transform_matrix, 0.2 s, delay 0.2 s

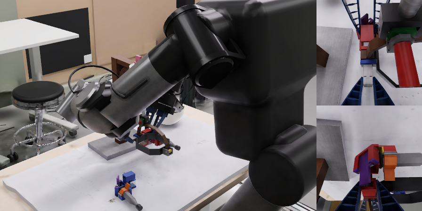R 419 -55 93, 0 53 -85, -100 -1 -1, 22. L 419 42 89, 0 -71 -71, -100 0 0, 14. Camera -554 884 768, 65 -65 -40, -71 -70 0
right matrix: 0.016 -1.000 0.000 0.419 -0.850 -0.014 0.527 -0.055 -0.527 -0.009 -0.850 0.093; gripper: 0.022
left matrix: 0.004 -1.000 0.002 0.419 -0.707 -0.004 -0.707 0.042 0.707 0.001 -0.707 0.089; gripper: 0.014

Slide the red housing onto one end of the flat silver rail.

right matrix: 0.016 -1.000 0.000 0.419 -0.849 -0.013 0.528 -0.047 -0.527 -0.008 -0.850 0.093; gripper: 0.000
left matrix: 0.003 -1.000 0.001 0.419 -0.706 -0.003 -0.708 0.043 0.708 0.001 -0.706 0.089; gripper: 0.000
